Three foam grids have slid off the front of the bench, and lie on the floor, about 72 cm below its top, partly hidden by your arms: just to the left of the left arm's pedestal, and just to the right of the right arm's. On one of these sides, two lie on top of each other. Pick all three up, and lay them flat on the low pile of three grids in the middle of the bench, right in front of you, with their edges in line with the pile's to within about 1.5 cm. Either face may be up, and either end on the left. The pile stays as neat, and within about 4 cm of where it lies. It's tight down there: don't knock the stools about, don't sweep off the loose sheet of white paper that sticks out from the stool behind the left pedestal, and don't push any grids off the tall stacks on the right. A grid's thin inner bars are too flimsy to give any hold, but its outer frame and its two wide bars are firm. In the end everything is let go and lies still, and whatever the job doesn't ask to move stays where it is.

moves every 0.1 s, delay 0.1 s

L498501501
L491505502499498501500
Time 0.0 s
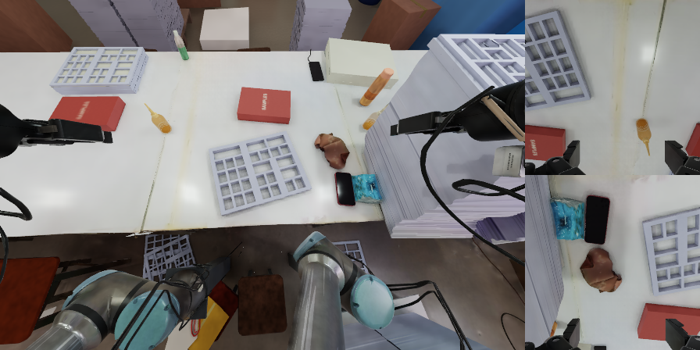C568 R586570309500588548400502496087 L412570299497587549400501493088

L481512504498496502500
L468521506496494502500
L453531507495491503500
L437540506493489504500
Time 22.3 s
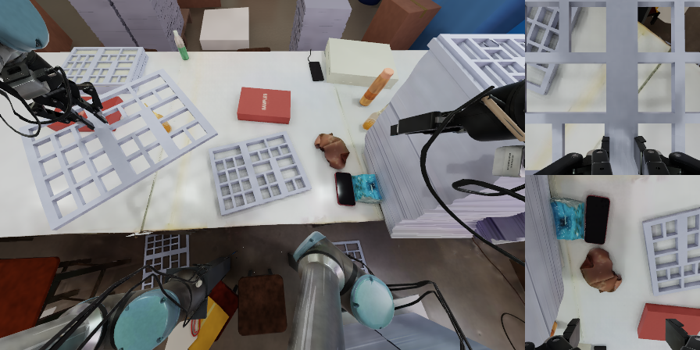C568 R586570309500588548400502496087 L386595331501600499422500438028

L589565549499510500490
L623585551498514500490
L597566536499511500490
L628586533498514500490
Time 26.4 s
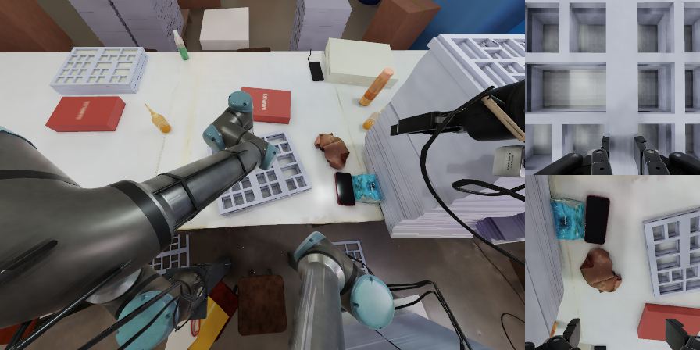C568 R586570309500588548400502496087 L485667343499600494404497471028

L499504500
L499504500
L499504500
L499504500
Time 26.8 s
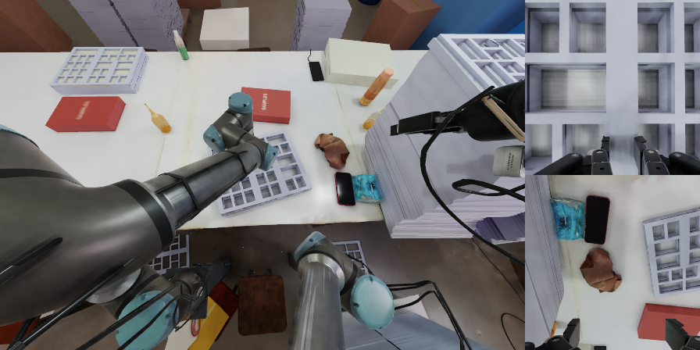C568 R586570309500588548400502496087 L485668343499600494404497471028

L499504500
L499503500
L499502500
hold
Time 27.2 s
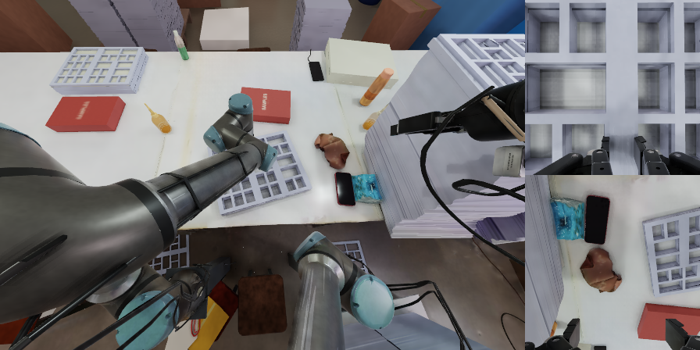C568 R586570309500588548400502496087 L485669343499600494404498471028

hold
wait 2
L500500501500500501518
L500500501500500501518
L500500500500500500518
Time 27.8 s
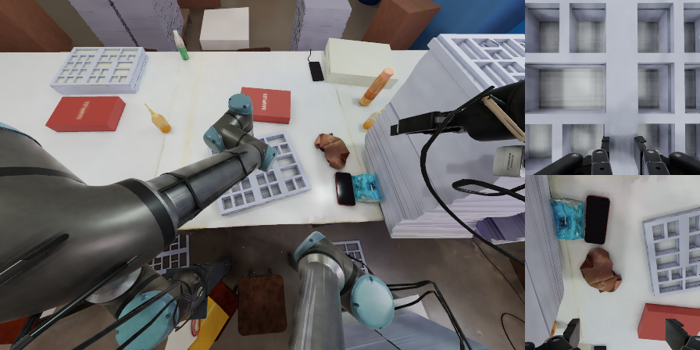C568 R586570309500588548400502496087 L485669343499600494404497471028

L500500500500500500518
L501500500500500500517
hold
hold
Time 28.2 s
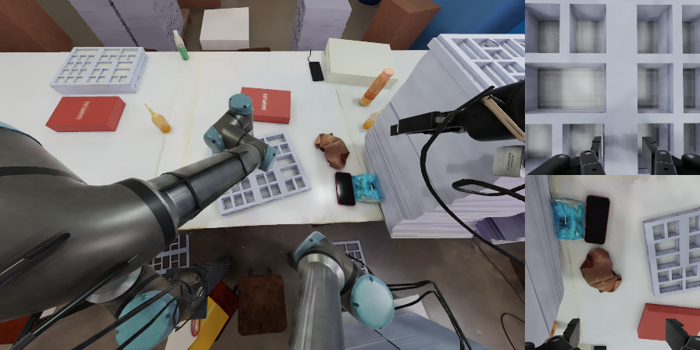C568 R586570309500588548400502496087 L484669343499600494404497471046

hold
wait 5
L499494500500500500514
L499488500500500500514
L492475498500498500514
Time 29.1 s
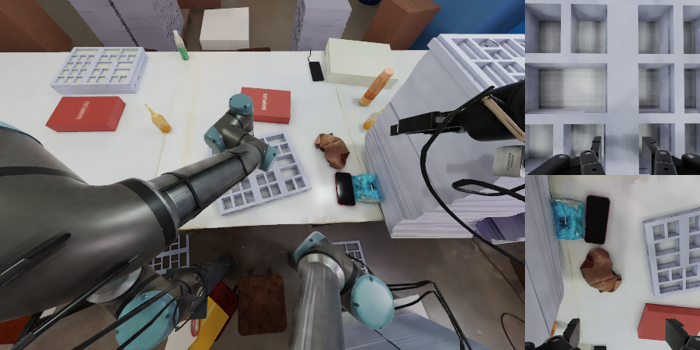C568 R586570309500588548400502496087 L485669343499600494404497471046

L485463496501497500514
L470453491501494500506
L457446487501492500500
L443445482501489500500
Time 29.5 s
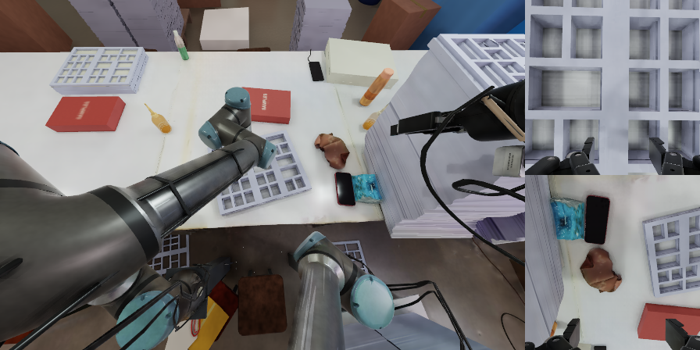C568 R586570309500588548400502496087 L482662342499600494405497469060

L434445479501487500500
L446458482501490500500
L443459481501489500500
L440459480501489500500
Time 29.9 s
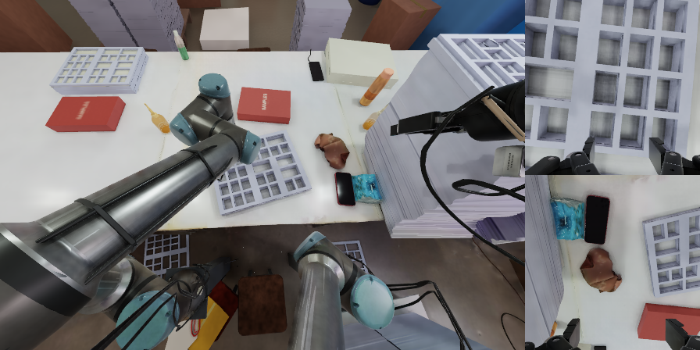C568 R586570309500588548400502496087 L468649338499600495408498460060

L434455478502487500500
L428452476502486500500
L443462481501489500500
L442461480501489500500
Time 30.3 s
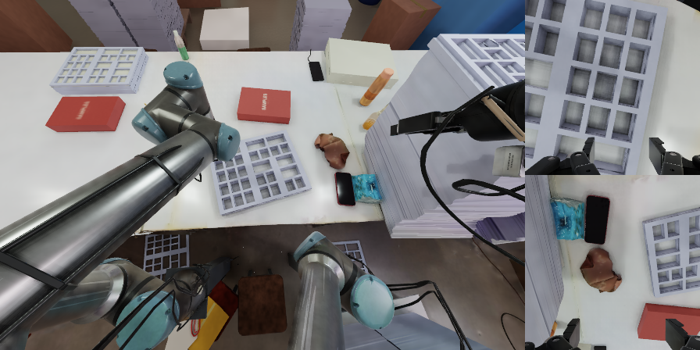C568 R586570309500588548400502496087 L453639333500600496413498451060

L440460480501489500500
L434455478501488500500
L428451476501486501500
L444461482501489501500
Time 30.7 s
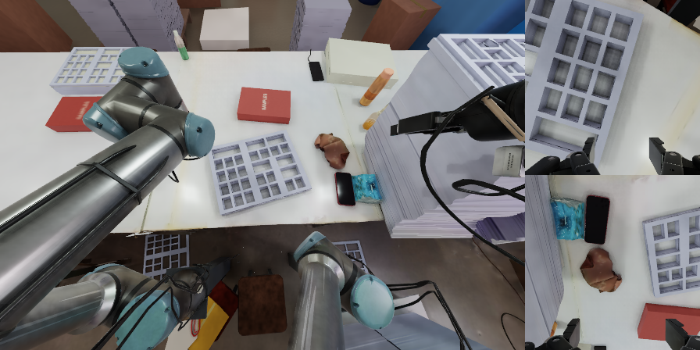C568 R586570309500588548400502496087 L439629329500600497418499443060

L442460481502489501500
L440459480502489500500
L434454478502488500500
L428450476502487500500
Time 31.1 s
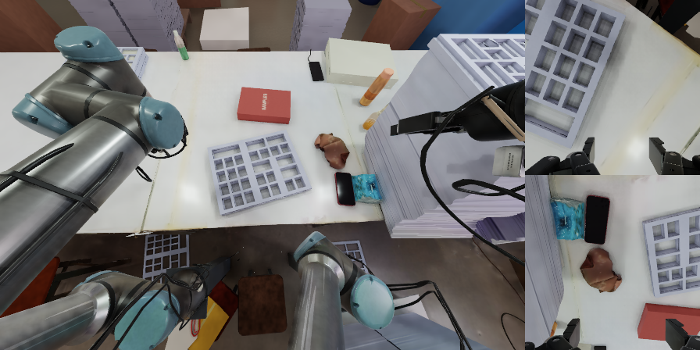C568 R586570309500588548400502496087 L425619324500600498424499435060

L444461481501489500500
L442460481501489501500
L440459480501489501500
L439458480501488501500
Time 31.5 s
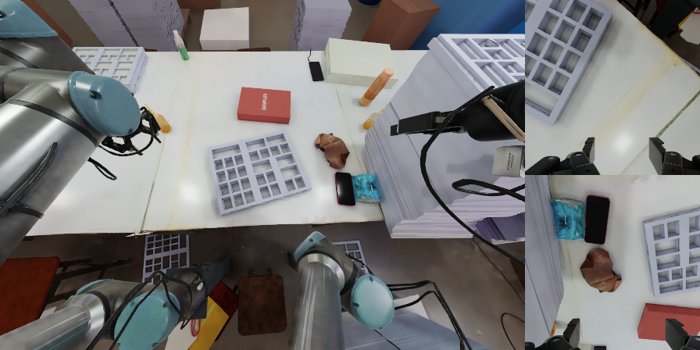C568 R586570309500588548400502496087 L410609319500600499430499428060

L438457479501488501500
L449464482501490500500
L459471485501492500500
L472481490501495500500
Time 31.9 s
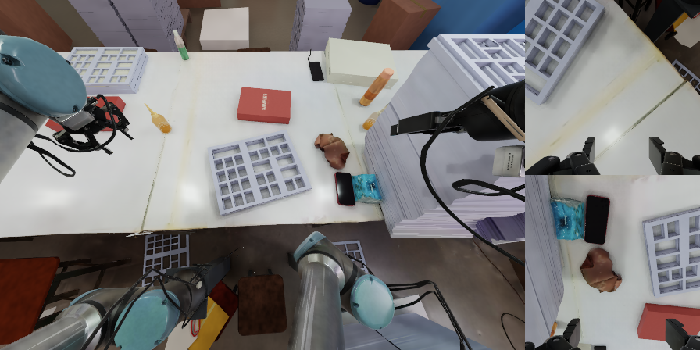C568 R586570309500588548400502496087 L396599315500600500438500422060

L483488494
L491493496
L495496498
L498498498
